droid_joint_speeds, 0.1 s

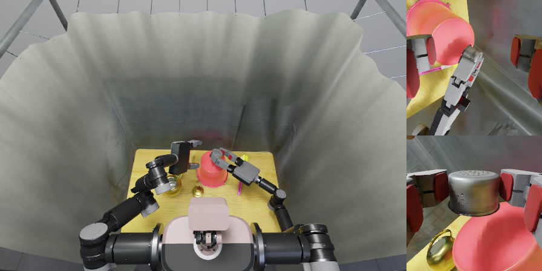R joints -92 100 -93 77 -88 49 -79, 540 -62 260, 61 79 -1, 67 -52 -53, 62. L joints -137 -117 147 -111 -9 121 -149, 488 46 350, 52 -37 -77, 79 -14 60, 106. Camera -108 10 1445, 55 0 -84, 0 -100 0

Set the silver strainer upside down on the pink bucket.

[0.06, -0.02, 0.16, -0.24, 0.14, 0.16, -0.94, 0.42, 0.00, 0.00, 0.00, 0.00, 0.00, 0.00, 0.00, 0.00]
